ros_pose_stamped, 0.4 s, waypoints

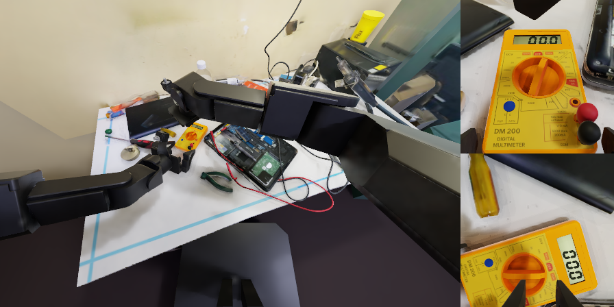R 570 173 86, 25 27 -93, 74 -67 0, 20. L 502 202 23, 82 -37 -43, -41 -91 0, 85. Base. Camera 220 26 470, 50 1 -86, 0 -100 -1
right_pose: {position: {x: 0.5701, y: 0.1725, z: 0.0864}, orientation: {x: -0.897, y: -0.401, z: -0.170, w: 0.073}}
right_gripper: {position: 0.0198}
left_pose: {position: {x: 0.5025, y: 0.2017, z: 0.0228}, orientation: {x: 0.828, y: -0.175, z: 0.522, w: 0.112}}
left_gripper: {position: 0.0853}
base: {forward: 0.0000, left: 0.0000, turn_left: 0.000}

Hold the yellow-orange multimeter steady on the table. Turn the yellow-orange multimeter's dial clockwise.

right_pose: {position: {x: 0.5851, y: 0.1688, z: 0.1327}, orientation: {x: -0.896, y: -0.401, z: -0.172, w: 0.080}}
right_gripper: {position: 0.0202}
left_pose: {position: {x: 0.4863, y: 0.2104, z: 0.0478}, orientation: {x: 0.828, y: -0.174, z: 0.522, w: 0.111}}
left_gripper: {position: 0.0866}
base: {forward: -0.0001, left: -0.0001, turn_left: 0.000}
